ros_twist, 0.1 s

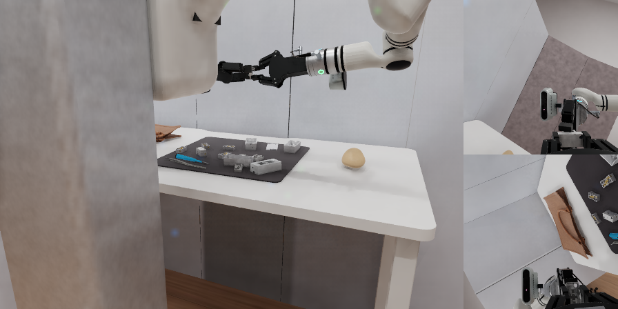R 310 -77 255, 2 99 -17, -41 -15 -90, 20. L 302 -56 257, 30 -95 2, -86 -26 43, 36. Camera -517 -386 295, 87 40 -28, 41 -91 0

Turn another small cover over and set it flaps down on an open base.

right_twist: {linear: {x: 0.006, y: -0.010, z: 0.002}, angular: {x: 0.00, y: 0.00, z: 0.00}}
right_gripper: {position: 0.031}
left_twist: {linear: {x: -0.010, y: 0.015, z: -0.007}, angular: {x: 0.00, y: 0.00, z: 0.00}}
left_gripper: {position: 0.029}
